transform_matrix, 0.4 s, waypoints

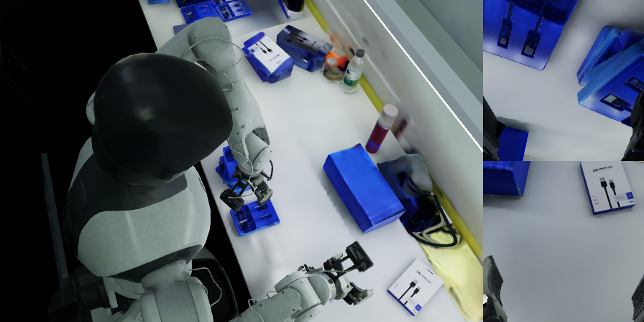R 458 -250 219, 82 10 -57, 14 -99 2, 120. L 309 136 113, 0 0 -100, -45 89 0, 120. Camera 56 -435 1348, 18 47 -86, 94 -35 0
right matrix: 0.561 0.139 0.816 0.458 0.092 -0.990 0.105 -0.250 0.822 0.017 -0.569 0.219; gripper: 0.120
left matrix: -0.894 -0.448 0.002 0.309 -0.448 0.894 0.004 0.136 -0.003 0.002 -1.000 0.113; gripper: 0.120

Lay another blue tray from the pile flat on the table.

left matrix: -0.456 -0.890 0.000 0.314 -0.890 0.456 0.000 0.211 0.000 0.000 -1.000 0.117
